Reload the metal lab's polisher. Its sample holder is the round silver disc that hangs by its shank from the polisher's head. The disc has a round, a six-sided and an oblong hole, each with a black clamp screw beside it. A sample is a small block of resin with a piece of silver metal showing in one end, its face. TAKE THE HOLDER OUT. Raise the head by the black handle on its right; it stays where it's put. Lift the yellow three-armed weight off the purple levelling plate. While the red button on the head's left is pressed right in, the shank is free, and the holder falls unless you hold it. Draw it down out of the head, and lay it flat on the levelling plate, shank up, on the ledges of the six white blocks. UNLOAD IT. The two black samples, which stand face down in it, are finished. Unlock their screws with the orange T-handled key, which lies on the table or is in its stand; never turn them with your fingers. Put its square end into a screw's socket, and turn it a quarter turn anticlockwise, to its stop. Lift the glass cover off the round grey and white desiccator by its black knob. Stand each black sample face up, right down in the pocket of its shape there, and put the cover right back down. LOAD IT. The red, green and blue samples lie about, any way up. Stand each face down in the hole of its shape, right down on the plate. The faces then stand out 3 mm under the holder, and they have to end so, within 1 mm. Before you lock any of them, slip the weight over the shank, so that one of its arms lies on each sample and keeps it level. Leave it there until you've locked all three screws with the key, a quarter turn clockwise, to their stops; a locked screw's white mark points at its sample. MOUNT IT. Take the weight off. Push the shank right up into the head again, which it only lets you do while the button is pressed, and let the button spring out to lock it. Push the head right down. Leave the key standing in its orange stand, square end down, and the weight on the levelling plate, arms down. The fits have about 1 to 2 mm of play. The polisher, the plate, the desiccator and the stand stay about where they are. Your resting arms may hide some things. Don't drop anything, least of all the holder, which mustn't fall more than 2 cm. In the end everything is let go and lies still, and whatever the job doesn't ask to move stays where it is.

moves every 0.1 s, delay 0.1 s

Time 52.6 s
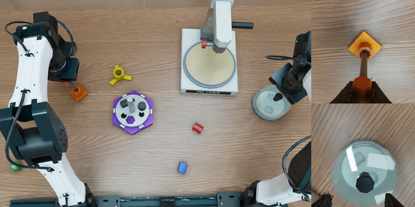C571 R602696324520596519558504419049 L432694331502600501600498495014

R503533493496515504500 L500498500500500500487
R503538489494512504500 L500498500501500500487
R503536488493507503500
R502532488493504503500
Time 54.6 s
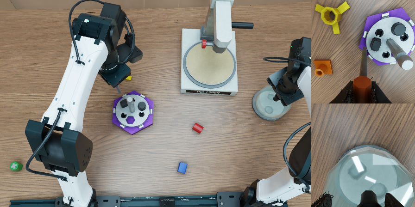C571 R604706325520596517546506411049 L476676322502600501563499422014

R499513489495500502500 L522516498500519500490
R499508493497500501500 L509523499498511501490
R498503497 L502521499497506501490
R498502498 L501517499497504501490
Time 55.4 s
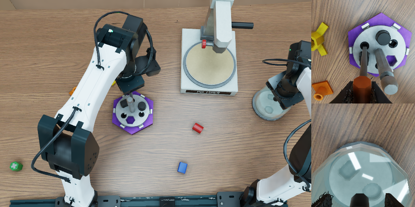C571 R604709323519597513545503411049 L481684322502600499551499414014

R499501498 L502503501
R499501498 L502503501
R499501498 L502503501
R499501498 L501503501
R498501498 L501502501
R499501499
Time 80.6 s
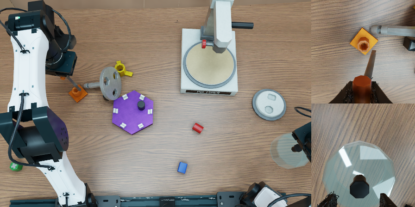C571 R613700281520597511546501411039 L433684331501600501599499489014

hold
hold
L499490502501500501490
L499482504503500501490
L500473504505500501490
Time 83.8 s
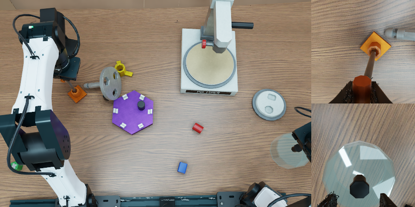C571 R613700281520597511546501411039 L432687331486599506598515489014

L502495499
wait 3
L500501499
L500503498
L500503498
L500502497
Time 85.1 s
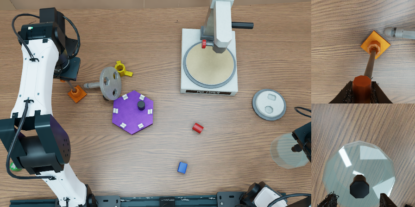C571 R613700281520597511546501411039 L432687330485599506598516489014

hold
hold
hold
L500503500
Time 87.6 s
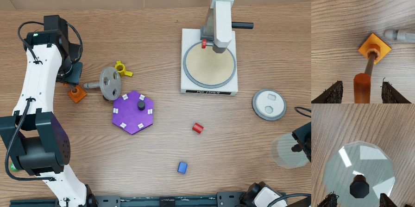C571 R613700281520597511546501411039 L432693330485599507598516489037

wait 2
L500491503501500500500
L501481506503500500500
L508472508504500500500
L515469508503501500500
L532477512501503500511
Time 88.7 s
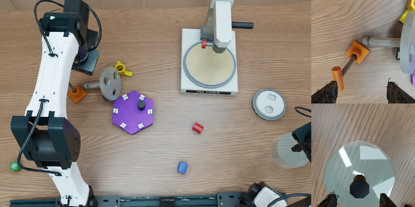C571 R613700281520597511546501411039 L452682335486599508596516475048

L572524500489528502500
L568521489487534503500
L565520482486540503500
L559520474485543503500
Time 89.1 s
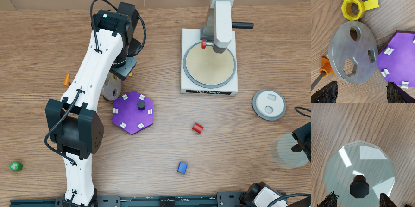C571 R613700281520597511546501411039 L476687332484599501581513443048

L554520469484545503500
L542524468484542503500
L533530468484538503500
L516538475487527503500
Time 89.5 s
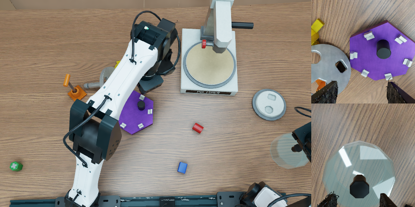C571 R613700281520597511546501411039 L492691322480598495548506412048

L506541482490518502500
L498535487493510501500
L495526490494506501500
L497514493496503500500
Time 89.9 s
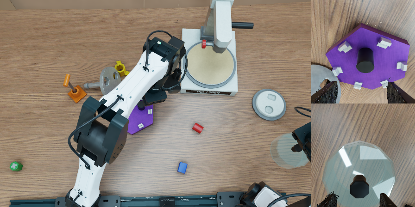C571 R613700281520597511546501411039 L493702318477597491535500406048

L499507496498502500500
L500505497
L499505497
L499505497
L499505497
L499504497
L499504497
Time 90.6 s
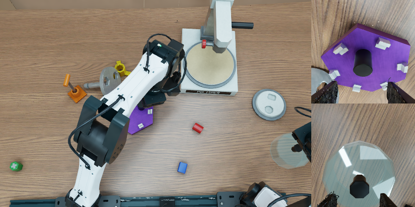C571 R613700281520597511546501411039 L493703317476597491534499406048

L500503497
L500502498
L500502498
L500502498
L500502498
L500502498
L500502498
L500502498
L500502498
hold
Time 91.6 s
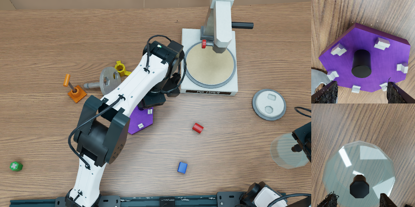C571 R613700281520597511546501411039 L492704317476597490533499406048

hold
hold
hold
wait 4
R494497502504501502513 L499501501500497499500
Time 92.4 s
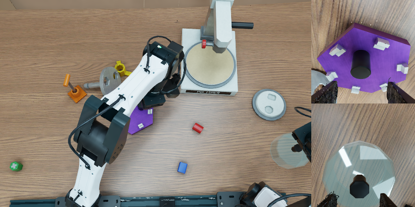C571 R613700281520597511546501411039 L492704317476597490533499406048

R489494504509501504513 L498504501500495499500
R475486509520502509507 L496511500500492499500
R462482512528503514500 L494517499500489499500
R448479514534503522500 L493518498499490500500
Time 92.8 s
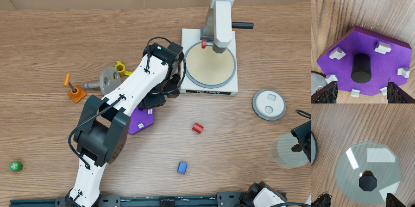C571 R609694283518595527546516413052 L492707317477597490536499407048

R439479516537501529500 L492516498499492500500
R434476519537497535500 L494514499499494500500
R430473521537492538500 L495513498499495500500
R428470522534487541500 L495509499499496500500
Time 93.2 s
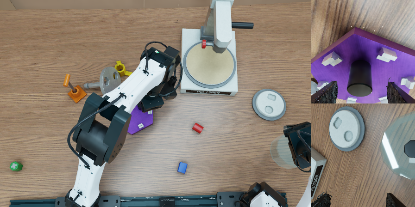C571 R592685287495579561538558428052 L491711316477597490540500408048

R428467521532483543500 L496508499499496500500
R428463520529478543500 L496505500499497500500
R428461518526474543500 L497504500499497500500
R426460514520468543500 L497503500499497500460
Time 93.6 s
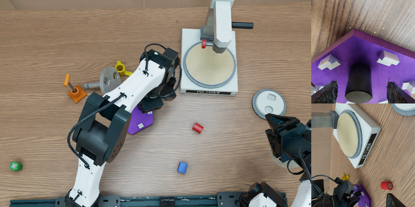C571 R573674295459547578524588459052 L491712316477597489540499408048

R426461509513465543500 L497503500499497500460
R430468505505465539500 L497503500499497500474
R434478501495467535500 L497503500499497500476
R444493500485475528500 L497503500499497500476
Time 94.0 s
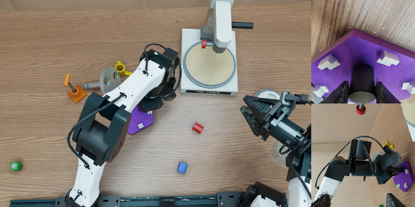C571 R552658302423510563509599496052 L491712316477597489540499408025

R454505502478483522500 L497503500499497500476
R469513504478492514500 L498503500
R480514506481498509500 L498503500
R491513505487502505500 L500489504502499499490
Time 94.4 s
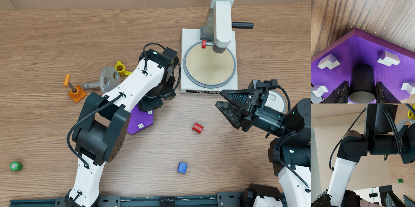C571 R539656303412503547495599484052 L490712316478597489542499409025

R496511503492502503500 L502476508505499497490
R499511502494502502500 L504465508505500496490
R499510500496501501500 L506454508506501495490
R499511500496500501500 L514448506508505487490
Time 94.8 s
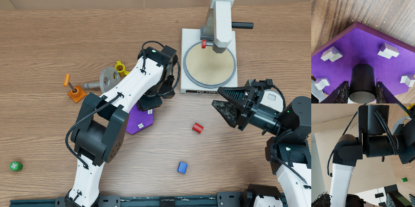C571 R539657304413504549493598480052 L490707316479597489543499410025

R499510499496500501500 L520447504509508481490
R498510499496500501500 L528449498509514471490
R498510499496500501500 L535452495509519465490
R498510499497500501500 L538457489508523461490
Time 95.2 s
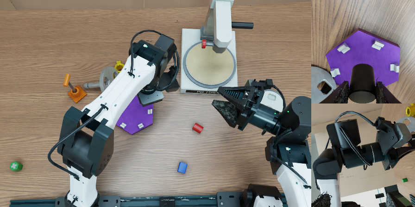C571 R539657304413504549493598479052 L496692317503600501535500406025

R499510499497500501500 L540461484506526460490
R499510499497500501500 L542463481506527458490
R498510498496500501500 L543462480506527457490
R498510498496500501500 L544458479507527456490
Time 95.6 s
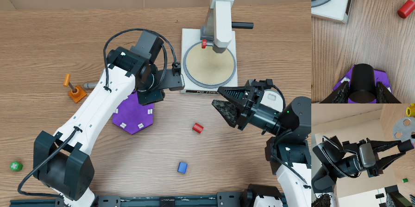C571 R539657304413504549493598480052 L505682315543590507514500401025

R498510498496500501500 L545455478507527456490
R498510498497500501500 L544453477507527455490
R498510498497499501500 L543451476507527455490
R498510498497499501500 L538453476507526457490
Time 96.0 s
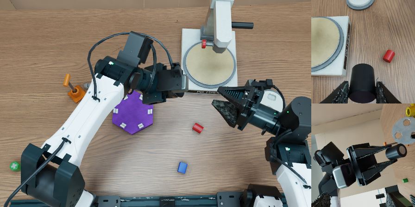C571 R539657304413504550493598479052 L517672313579562501493511401025

R499510498497499501500 L534454474506525459490
R499510498496500501500 L525465475502520468490
R499510498496500501500 L517475476497517477490
R499510499496500501500 L509484480494511487490
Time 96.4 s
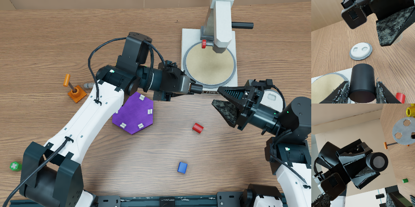C571 R539657304413504550493598480052 L526664311595531490482525405025

R498510498497499501500 L506488485495508493490
R498510498497499501500 L504493488496505496490
R498510498496499501500 L504494491498504497490
R499510498496500501500 L504495491499504498490
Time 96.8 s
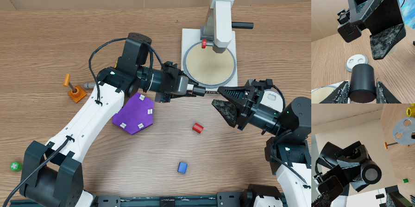C571 R539657304413504550493598480052 L526662310595526486480523405025

R499510498496500500500 L504495492499504498490
R498510498496499500500 L504495492500504498490
R498509498 L504495493500503498490
R499507498 L504495493500503498490
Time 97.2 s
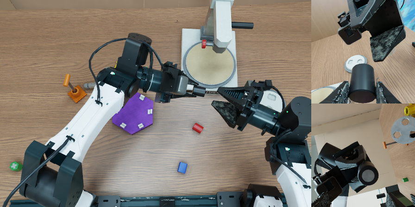C571 R539658304413505550492597478052 L526662309596526486480522405025

R499507499 L503495493500503499490
R499507499 L503496493500503499490
R499507499 L504495493500503498490
R499507499 L504494493501503498490
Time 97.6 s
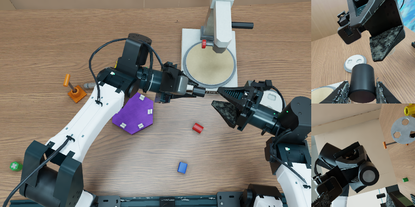C571 R539658304413505550492597478052 L526662309595526485480522405025

R499507499 L504495493500503498490
R499507499 L503495493500503499490
R499507499 L503495493500503499490
R499507499 L504495493500503498490
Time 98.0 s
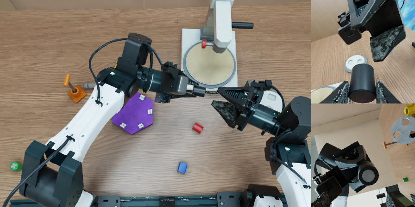C571 R539658304413505550492597478052 L526662309595526485480521404025

R499506499 L504494494501503498490
R499505499 L504494493501503498490
R499503499 L503495493500503498490
R499502499 L503495493500503498490
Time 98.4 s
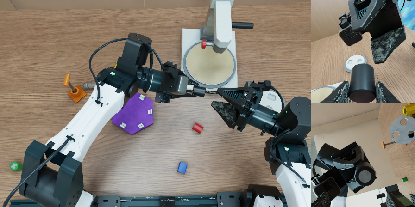C571 R539659304413505549493597477052 L526662309596526486480522405025

R499502500 L504495493500503498490
L504494493500503498490
L503495493500503499490
L503495493500503499490
L503494493501503498490
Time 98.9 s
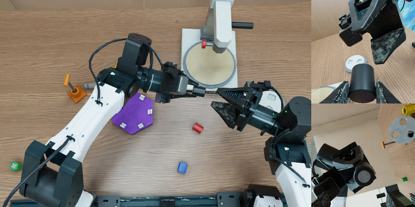C571 R539659304413505549493597476052 L526662309595526485480521404025

L504494494501503498490
L504494493501503498490
L504494493501503498490
L504494493501503498490
L503494493501503498490
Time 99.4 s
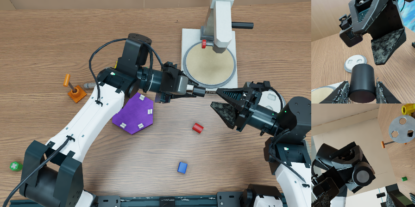C571 R538660304413506549493597476052 L526662309596526486480522405025

R499501501 L502496495500502499490
R497502502500499501500 L501498497500501500490
R493504506 L501498497
R489506509498498502500 L501498497
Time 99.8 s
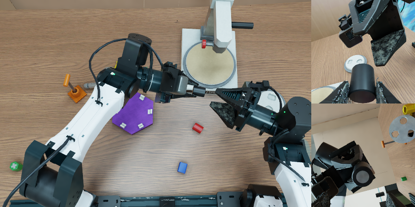C571 R537660304412504547493598479052 L526662309596526486480522404025

R487507511497499502500 L501498497
R486506512495500503500 L502498496
R487504510496501502500 L502498496
R489502510496502502500 L502498496
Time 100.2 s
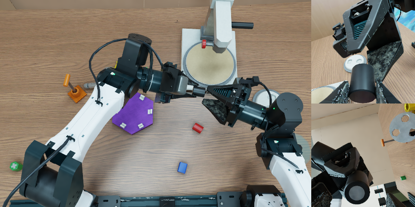C571 R532662307410504544493597478052 L526662309596526485480521404025

R493500508497502502500 L502498496
R496498507498503501500 L502498496
R499497505498502501500 L502498496
R500496504 L502498497
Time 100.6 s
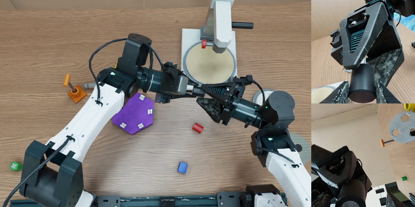C571 R530663308411504545493597477052 L526663309595526485480521404025

R500496504 L501497498
R500496503 L501497498
R500495503 L501497498
R501495503 L501497499
R501495503 L501497499
R501495503 L501497499
R501495503 L501497499
R501495503 L501497499
R500494503 L501497499
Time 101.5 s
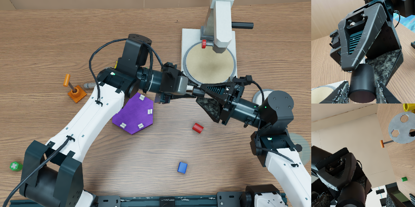C571 R529664309411505545492597475052 L526663309595526485479521404025

R501494502 L501497499
R501494502 L501497499
R500494502 L501497499
R500494502 L501497499
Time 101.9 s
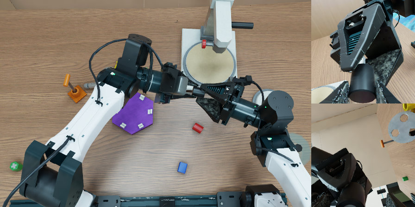C571 R530664309411505545492596474052 L526663309595526485479521405025

R500494502 L501497499
R500494502 L501497499
R500494502 L501497499
R500495502 L501497500
R500497501 L500497500
L500498501
L500498501
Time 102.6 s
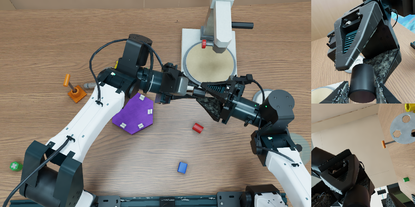C571 R530663309411504546492596475052 L526663309595526485479521405025

L500498501
L500498501
L500498501
R500499500500500500460 L500498501
R500499500500500500460 L500498501
R500499500500500500469 L500498501
R500501500500500500476 L500497501
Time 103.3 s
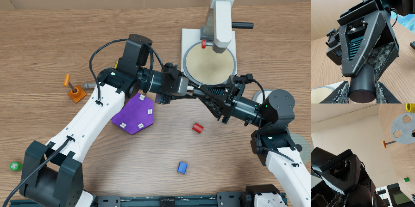C571 R530662309411504546492597476025 L526663309595526485479521404025

R500501500500500500476 L500498501
R500501500500500500476 L500498501
L500498501
L500498501
L500498501
L500498501
L500498501
L500498501
hold
hold
hold
hold
hold
R500502499
R500502499
R500502499
R500502499
R500502499
R500502499
R500502499
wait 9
L500499500500500500520
L500499500500500500520
